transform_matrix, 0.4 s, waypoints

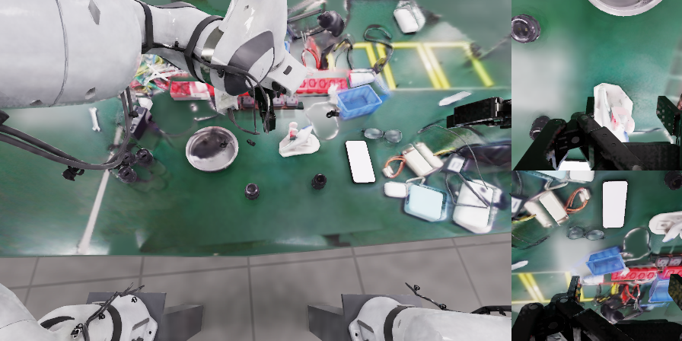R 346 -382 378, 44 1 -90, -1 100 1, 88. L 499 -29 193, 7 -5 -100, 98 19 6, 65. Camera 83 -11 722, 44 1 -90, 1 -100 -1
right matrix: -0.896 -0.006 0.444 0.346 -0.001 1.000 0.013 -0.382 -0.444 0.011 -0.896 0.378; gripper: 0.088
left matrix: -0.183 0.981 0.071 0.499 0.981 0.187 -0.054 -0.029 -0.067 0.059 -0.996 0.193; gripper: 0.065

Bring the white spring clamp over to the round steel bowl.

left matrix: 0.047 0.999 -0.002 0.535 0.999 -0.047 -0.002 -0.117 -0.002 -0.002 -1.000 0.154; gripper: 0.066
